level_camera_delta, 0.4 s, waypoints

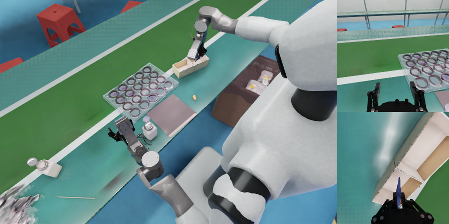R 186 753 878, 7 99 16, -89 -1 47, 9. L -211 680 360, -59 28 76, 79 -1 62, 70. Camera 821, 0 85 53, 100 0 0

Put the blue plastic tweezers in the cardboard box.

R503539500500500499491
